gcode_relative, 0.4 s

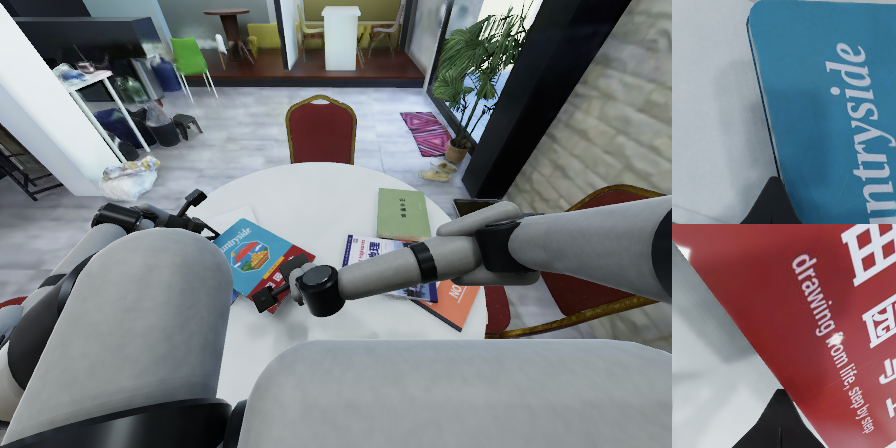R 378 158 44, 39 22 -89, 74 50 45, 0. L 514 411 72, 35 -57 -74, -64 -72 25, 0. Base. Camera 64 60 590, 69 0 -72, 0 -100 0

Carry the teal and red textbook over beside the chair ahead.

T2 G91 G1 X0.0 Y-0.2 Z0.0
M100 (base) 9.7 -17.8 1.6
